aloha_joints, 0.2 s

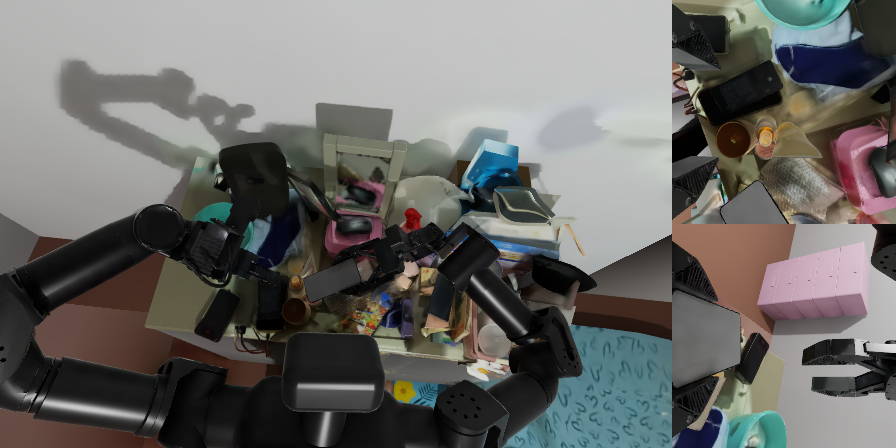R joints -51 -53 43 -121 -48 31 68, 315 -2 238, -34 84 -42, 93 37 -1, 68. L joints 2 128 24 -127 179 55 43, 298 188 260, 12 -19 -97, -30 -94 15, 79. Camera 35 -7 1129, 43 3 -90, 10 -99 2
[0.043, 2.231, 0.414, -2.210, 3.123, 0.956, 0.744, 0.77, -0.882, -0.920, 0.749, -2.120, -0.841, 0.536, 1.190, 0.66]

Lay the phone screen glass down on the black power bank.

[0.044, 2.231, 0.415, -2.209, 3.119, 0.959, 0.741, 0.77, -0.882, -0.920, 0.749, -2.120, -0.841, 0.536, 1.190, 0.50]
